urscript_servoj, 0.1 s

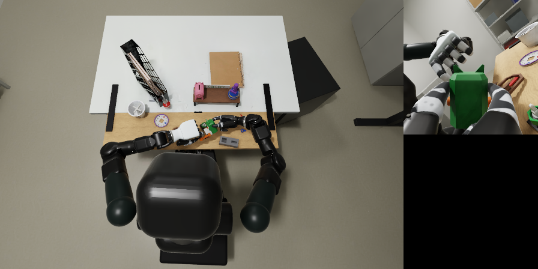R joints -46 -32 35 30 38 27 62, 426 -78 141, -33 94 8, 70 30 -64, 45, tips 9 38 211, 15 96 203, -3 55 138, -25 64 135, -47 75 136. L joints -49 34 -57 -25 49 2 -27, 354 -21 129, -7 -54 -84, 51 -74 44, 9, tips 9 63 194, 17 126 184, 25 88 133, 47 96 126, 69 107 120. Camera 31 -35 1120, 32 0 -95, 4 -100 1
servoj([-0.7955, -0.5636, 0.6156, 0.5162, 0.6580, 0.4757, 1.0765]) # right
rq_move(136) # right
set_thumb([0.009, 0.038, 0.211]) # right
set_index([0.015, 0.096, 0.203]) # right
set_middle([-0.003, 0.055, 0.138]) # right
set_ring([-0.025, 0.064, 0.135]) # right
set_little([-0.047, 0.075, 0.136]) # right
servoj([-0.8512, 0.5853, -0.9868, -0.4324, 0.8548, 0.0276, -0.4750]) # left
rq_move(230) # left
set_thumb([0.009, 0.063, 0.194]) # left
set_index([0.017, 0.126, 0.184]) # left
set_middle([0.025, 0.088, 0.133]) # left
set_ring([0.047, 0.096, 0.126]) # left
set_little([0.069, 0.107, 0.120]) # left

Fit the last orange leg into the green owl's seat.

servoj([-0.8264, -0.5898, 0.7317, 0.5225, 0.7692, 0.4213, 1.0336]) # right
rq_move(255) # right
servoj([-0.6177, 0.5379, -0.9897, -0.4969, 1.0940, 0.1810, -0.3333]) # left
rq_move(255) # left
set_thumb([0.009, 0.062, 0.194]) # left
